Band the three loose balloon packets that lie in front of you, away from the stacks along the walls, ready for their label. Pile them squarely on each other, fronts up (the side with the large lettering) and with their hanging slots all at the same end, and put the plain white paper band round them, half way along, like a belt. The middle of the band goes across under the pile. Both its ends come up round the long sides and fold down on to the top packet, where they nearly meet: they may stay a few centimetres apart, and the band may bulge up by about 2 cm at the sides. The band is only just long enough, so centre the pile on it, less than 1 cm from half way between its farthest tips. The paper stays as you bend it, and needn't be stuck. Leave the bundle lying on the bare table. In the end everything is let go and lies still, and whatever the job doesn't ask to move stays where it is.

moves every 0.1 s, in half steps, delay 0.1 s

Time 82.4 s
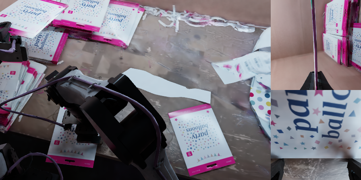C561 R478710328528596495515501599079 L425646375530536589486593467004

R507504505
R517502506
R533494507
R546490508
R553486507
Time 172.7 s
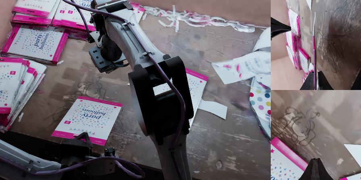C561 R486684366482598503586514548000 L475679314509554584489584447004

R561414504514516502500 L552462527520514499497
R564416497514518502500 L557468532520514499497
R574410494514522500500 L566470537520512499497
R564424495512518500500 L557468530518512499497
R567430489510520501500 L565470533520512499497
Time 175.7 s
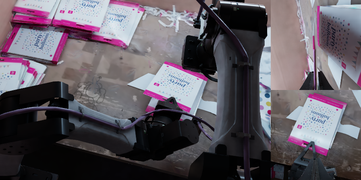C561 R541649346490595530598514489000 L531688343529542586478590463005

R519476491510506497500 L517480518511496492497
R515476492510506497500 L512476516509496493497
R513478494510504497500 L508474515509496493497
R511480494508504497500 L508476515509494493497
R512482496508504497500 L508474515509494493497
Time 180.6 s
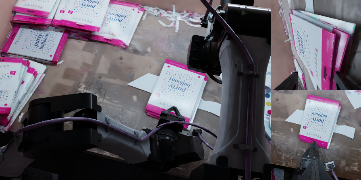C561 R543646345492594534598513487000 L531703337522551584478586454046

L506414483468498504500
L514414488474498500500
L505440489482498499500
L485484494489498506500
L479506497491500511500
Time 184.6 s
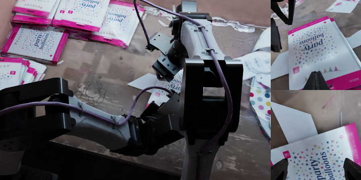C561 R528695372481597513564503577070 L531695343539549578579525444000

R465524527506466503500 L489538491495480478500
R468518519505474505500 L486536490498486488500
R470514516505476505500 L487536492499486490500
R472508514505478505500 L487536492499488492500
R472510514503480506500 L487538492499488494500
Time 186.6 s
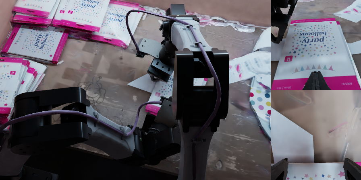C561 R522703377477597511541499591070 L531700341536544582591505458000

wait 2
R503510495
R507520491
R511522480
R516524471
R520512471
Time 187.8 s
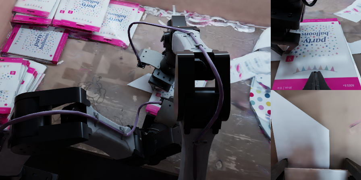C561 R523709371476597509539502592070 L531700341536544582591505458000

R524480483
R524480481
R522480483
R519480489
R515480494
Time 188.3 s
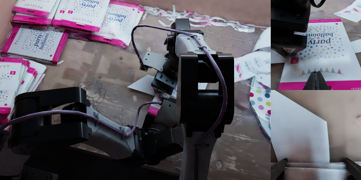C561 R524709369475597509539502592070 L531700341536544582591505458000

R513480494
R513480494
R513480494
R514482498
R510486501
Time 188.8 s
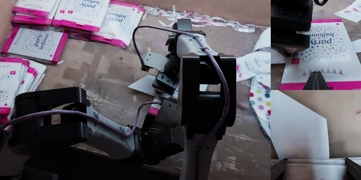C561 R526707368476596510540500592070 L531700341536544582591505458000

R504496499
hold
hold
hold
hold
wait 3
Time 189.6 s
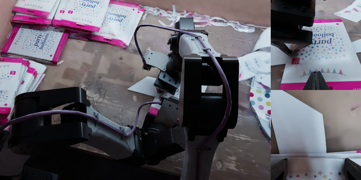C561 R526707368476597511540500591070 L531700341536544582591505458000

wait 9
R490494503 L497498496
R481490509 L497496494
R479468511 L497494490
R476448515 L496488484
R491446521502516500500 L497484490505510509514
R509454523500530498500 L496478499511520519507
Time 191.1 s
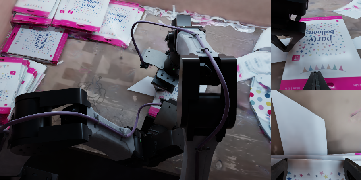C561 R524703369476597510540500592070 L530701339535545582590508457003

R521468521498540498500 L499472506514528526507
R530476524496546499500 L511458507518534528500
R532480524496550499500 L518450512520536526507
R538482527495552497500 L518452512520536526505
R538488527495554497505 L515454508522538527507
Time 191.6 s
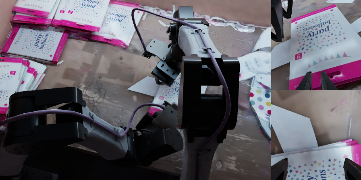C561 R528698372481597513560502580070 L528702339540548578575531442013

R536494527495552497505 L517456506522538527505
R538500527494554499500 L517456504522538527508
R538506527494554499500 L519454505522538527505
R540512527494554499500 L519454505524538527507
R538518523492552497500 L519456503524538527505
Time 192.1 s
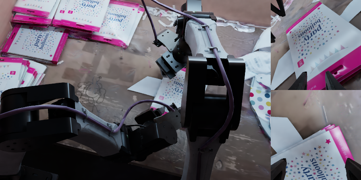C561 R535695375486598516581502559074 L528701340545551574551553432024

R537520521490552497505 L518458501524538527508
R538518523492552497505 L518460501524538527505
R540518523492554497500 L518458501524540525507
R540518523492554497500 L516460500524540525505
R540520523492554499500 L516462498524540525508
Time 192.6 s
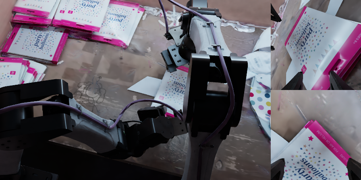C561 R541696378492599515594502533078 L528701340549554569520570431036

R540522523494554499500 L518464497524540525506
R539524521492554497500 L518468496524538525507
R540524523492554497500 L515472494524538527505
R540526525494554497500 L513478490524538527500
R540528523492554497500 L512484486522540529500
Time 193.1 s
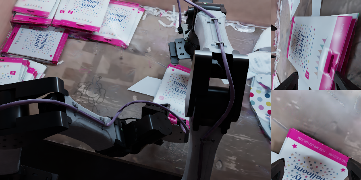C561 R547696381497599514600502505078 L529701338553557563489578439046

R539532521492552497500 L511490480522538527500
R536534523492548497500 L513490478519534524500
R529536516492540497500 L513490478517530518500
R524534515494534497500 L511490480514524514500
R522532511494528499500 L511492478510522511500
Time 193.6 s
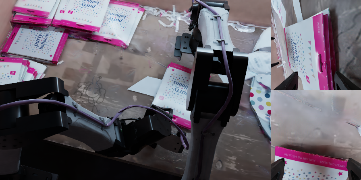C561 R552699384501599510598501480078 L529703336554560560465580452046

R522530513496526499500 L511492476510520511500
R522530515495524497500 L511494478507518509500
R522532515495524497500 L511494478507516509500
R520532513495520497500 L509494481507514507500
R518528510496516499500 L510492486505510503500
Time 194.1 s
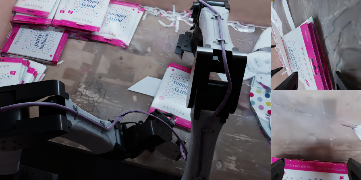C561 R554701386502600508595501470078 L530705332554562557454579459046

R515524506496512499500 L509490493502508500500
R515522506498508498500 L510488497
R513522506497506496500 L510488497
R511522507497506496500 L510488497
R511520505 L510488497
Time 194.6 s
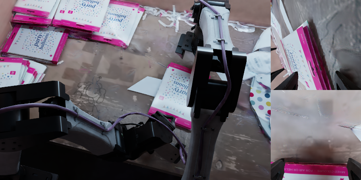C561 R555703386503600507594500466078 L530705331554562557451578461046

R506512503 L508488499
R505502503 L508488499
R503498506 L508488501
R501498504 L506488501
L506488501
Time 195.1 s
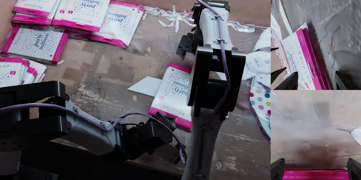C561 R556704386504600506594499465078 L530705331555563555450578461046

L506488501
L506488501
L506488501
L506488501
L504492501
L504494501
L502496502
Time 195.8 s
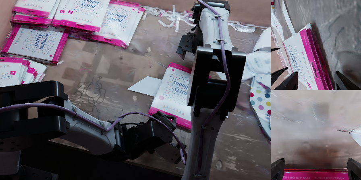C561 R556704387504600507594499465078 L531704331556562556452579462046

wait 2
R497514496496500503500 L502500502
R497528494494500503500 L502502502
R495534491491500505500 L503502506
R494532489489500506500 L503506506
R492518487491500505500 L503506504
R492504485491500505500 L500510502
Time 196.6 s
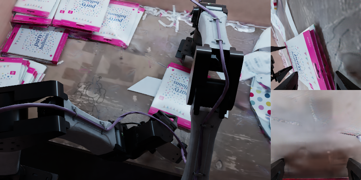C561 R556710386503600502594498465078 L532703331557561556453579462046

R489498479493500505500 L498512502
R488498475495500505500 L496512503
R489498479497500505500 L496512503
R486498476497500505500 L496512503
R486496472495500505500 L496512503
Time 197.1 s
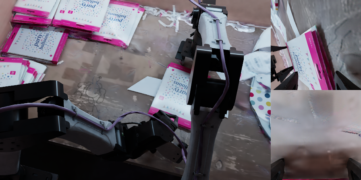C561 R555710385503600502594498465078 L532703331557560556453580462046

R483496468495500505500 L496512503
R483496466495498505500 L496512501
R486496472494498503500 L496512501
R488496475492498503500 L498510500
R489496479492498503500 L498508500
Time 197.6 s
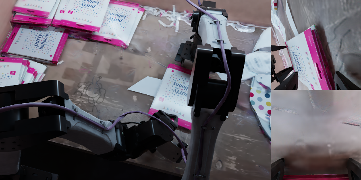C561 R555711383502600502593499464078 L532704331557561555452579462046

R491496479492498503500 L498504500
R491496479492498503500
R491496479492498503500
R491496479494500503500
R492496483
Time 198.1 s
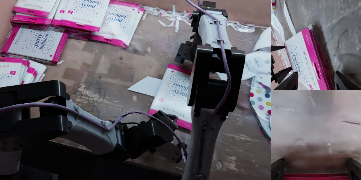C561 R554711382501600501593499464078 L532704332556561555452579462046

R494496489
R497496494
R497496494
R497496494 L501500504
R497496496 L503500508
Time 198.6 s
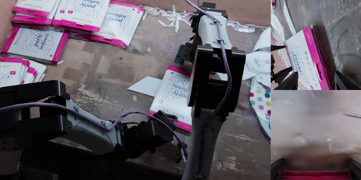C561 R554711380501600500593499464078 L531704332556561555452579462046

R498496498 L504500512
R498496500 L508500513
R498496502 L510498513
R498496502 L512496510
R499496504 L509496507
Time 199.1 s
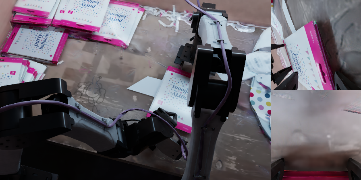C561 R554711380501600499593499464078 L532705334556562555452578461046

R499496504 L506494503
R499496504 L506494503
R499496504 L506494503
R499496504 L506494503
R499496504 L505494503
R501496504 L503496504
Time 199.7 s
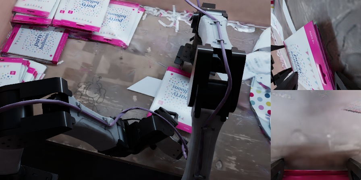C561 R554711380500600499593499464078 L532704334556562555452579462046

R499496504 L500496502
R499496504 L500496502
R501496504
R501496504
R501496504
R501496504
R501496504
R501498504
R501498504
R501498504
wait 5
R503494510 L497500492
R506490517 L494500483
R512468514500500500495 L490498473
R517458506496500501495 L487494463
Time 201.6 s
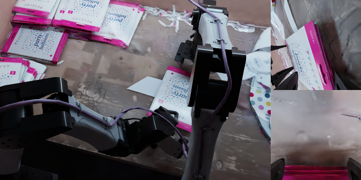C561 R554705383501600503593500464077 L532704335555561557452579462046

R529480462490498501486 L487486467498500498493
R538502428488498502488 L486480476496500501493
R545516407488496502493 L486480484
R555506418496496501488 L487492496496496503486
R558498435506496499489 L493502507498492502486
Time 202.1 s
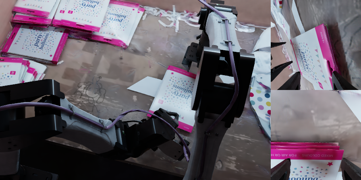C561 R558702370500600496593499465058 L532699333556559558454581463033

R552500440506494499494 L498508514498488500493
R552506436506494499489 L503510518498486498487
R551510434504492499489 L499520524498484500487
R550510436502492500493 L495528523498484502493
R539508460504494497500 L494526515497490505500
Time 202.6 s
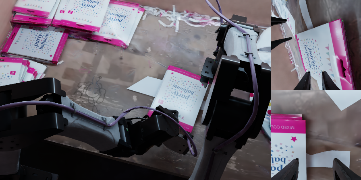C561 R567700356500600498594499466042 L534698337553556564459583461014

R531510465502494498488 L495522509496492503486
R526512468502494498489 L495518509496492503486
R525512464500494500494 L495522507496492503500
R528510466 L495524505496492503500
R524510470 L494526503497494505500
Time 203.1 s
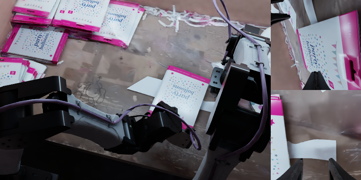C561 R571699350500600499595499468031 L534698340550555567462584460000

R519512475 L494526501497496505500
R517512477 L494524501494496503500
R517512477 L494522501494496503500
R519512475 L496522501494496503500
R517512477 L496522499496496503500
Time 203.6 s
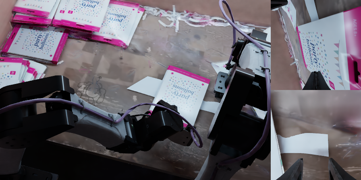C561 R573699346500600500595499468031 L534698342549554569464584460000

R514512484 L494526497495498505500
R510512488 L493526495495498505500
R509514491 L493524493495500505500
R509514489 L493524493495500505500
R507514489 L493524493495500505500
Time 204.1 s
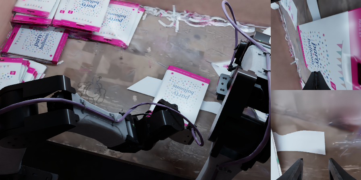C561 R574699345501600500595499469031 L534698343548554569464584459000

R507510491 L493522493495500505500
R504506497 L495518493
R502504500 L497510494
R500504500 L499506494
R500504498 L501504494
